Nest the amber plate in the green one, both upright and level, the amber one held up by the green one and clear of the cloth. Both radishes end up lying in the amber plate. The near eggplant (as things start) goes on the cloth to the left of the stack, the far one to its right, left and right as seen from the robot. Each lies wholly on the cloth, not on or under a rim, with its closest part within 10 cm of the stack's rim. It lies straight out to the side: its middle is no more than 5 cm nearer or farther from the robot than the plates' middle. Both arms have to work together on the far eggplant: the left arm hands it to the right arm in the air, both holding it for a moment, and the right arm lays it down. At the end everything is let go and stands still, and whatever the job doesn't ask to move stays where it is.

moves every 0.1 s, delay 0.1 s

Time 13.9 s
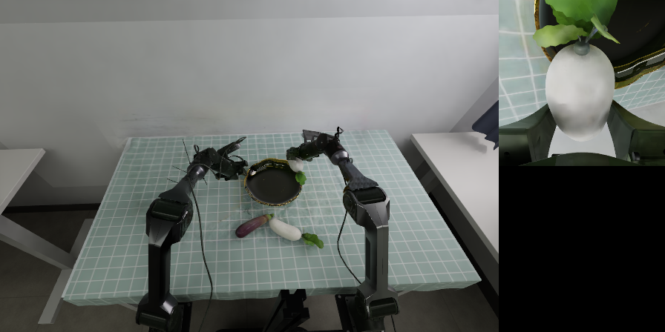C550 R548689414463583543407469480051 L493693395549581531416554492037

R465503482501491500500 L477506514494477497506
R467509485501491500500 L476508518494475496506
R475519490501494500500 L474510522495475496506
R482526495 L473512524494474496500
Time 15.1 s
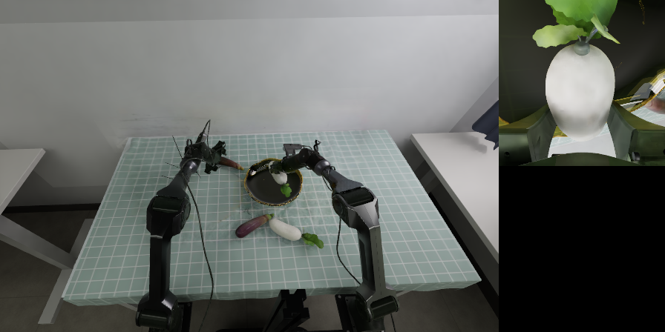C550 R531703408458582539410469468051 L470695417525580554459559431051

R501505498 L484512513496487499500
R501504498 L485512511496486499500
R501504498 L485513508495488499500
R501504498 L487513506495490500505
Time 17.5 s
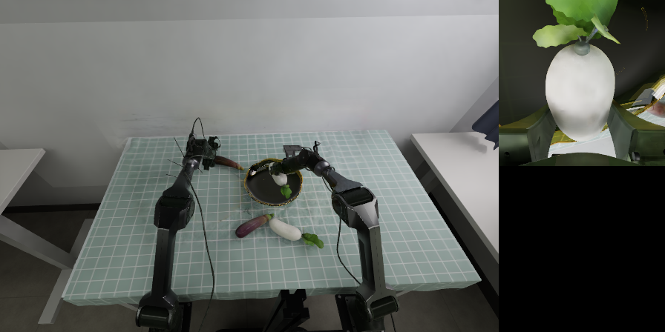C550 R532704408458582539410469468051 L460699426511583555484556419055

hold
hold
R500500500500501500516 L501509505
R500500500500500500516 L502520510
R504489498500500500509 L503525513
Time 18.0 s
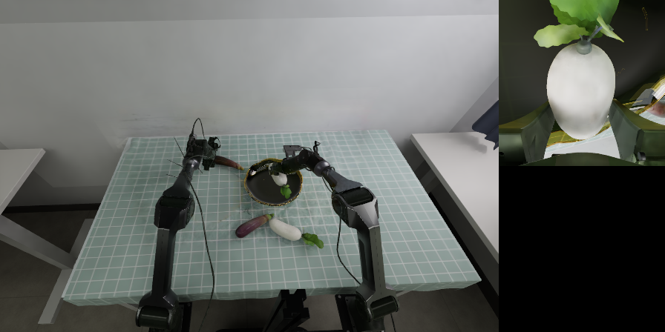C550 R532704408458582539410469468062 L460701426511583554484555418055

R509478495 L504524514
R512468491 L504516512
R517461489 L504509511
R520460489 L504504509
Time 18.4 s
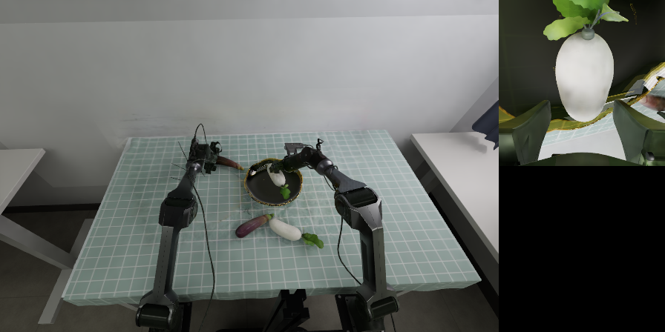C550 R533698407457581539411468468066 L460710429511584553484554417055

R521462488 L504502507
R518463485 L504502504
R516462484 L503502502
R510462480 L503502501
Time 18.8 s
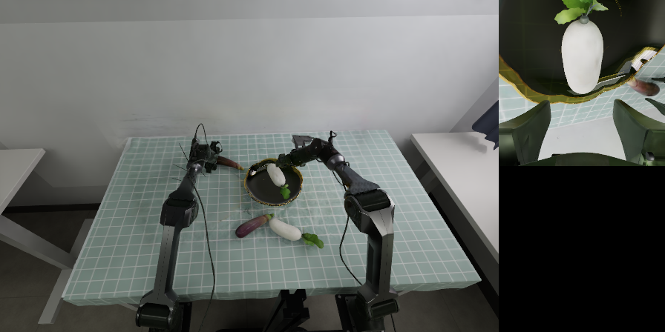C550 R538685404456581539411468468066 L461710431511583555484556419056

R506463477499498498500 L503502500
R499467473499495496500 L503502500500500500495
R494472469499493495500 L503502501500500500495
R488477467500493495500 L503502501500500500492
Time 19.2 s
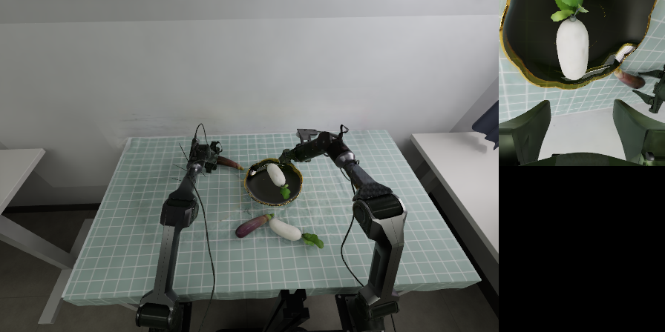C550 R539673398456581539411469465066 L461710431511583555484556419053

R483480465500492495500 L502501500500500500492
R481482465500492495500 L501500499500500500492
R483483467500493495500 L501500500500500500492
R489488476499495496500 L501499500500500500492
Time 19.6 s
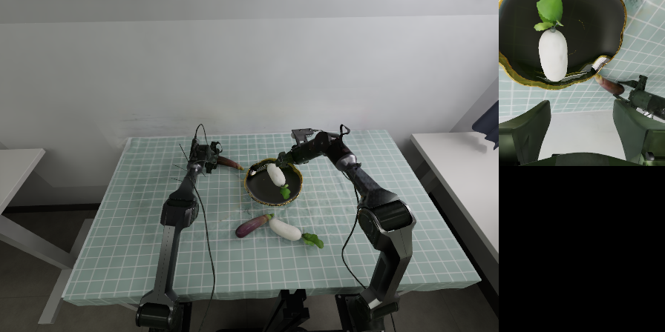C550 R533665387456582536414473457066 L460711431511583555484556419042

R491492479499496496500 L501499500500500500492
R491496480500496496500 L501499500500500500492
R493496481500496496500 L501499500500500500495
R493496483500496496500 L501499500500500499506
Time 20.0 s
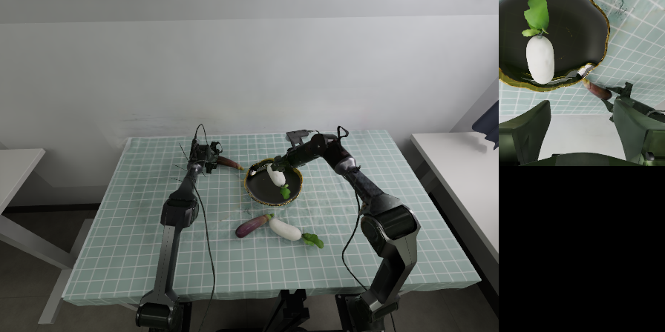C550 R529663381457583534416476452066 L460711431510583555484556419040

R497497489500497497500
R500502491
R501506493
R501508494
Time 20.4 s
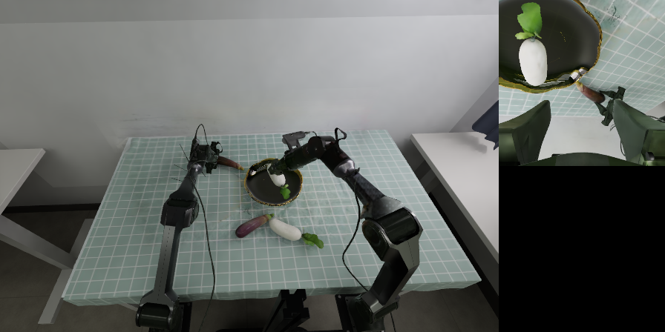C550 R527662377457584533417477449066 L461711431510583555484556419040

R500507497
R500506498
R500505498
R500502499
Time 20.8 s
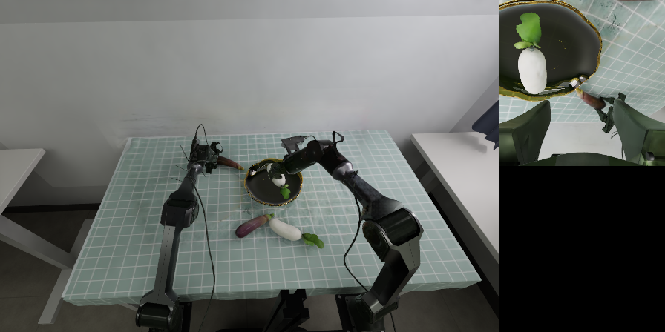C550 R527666376458585532417477450066 L461711431511583555485556418040

hold
R501497500
R502497500
R502497500
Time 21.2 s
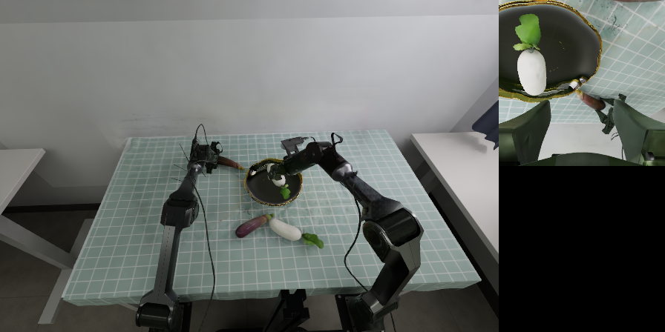C550 R527667375458585532417477450066 L461711431511583555485556418040

R501498500
hold
hold
hold
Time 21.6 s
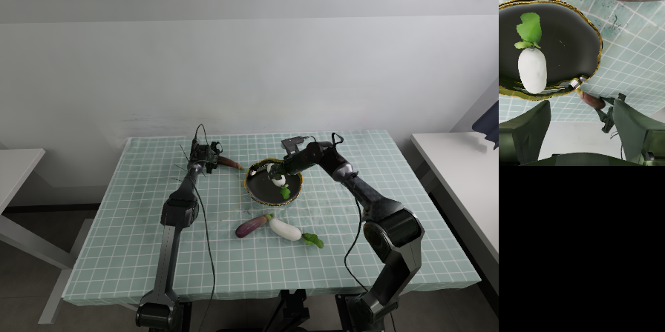C550 R527666375458585533417478449066 L461711431511583555485556418040

hold
L500487497500504501490
R501500500 L500475493500509501490
L506465487501513501490
L510458483502515501490
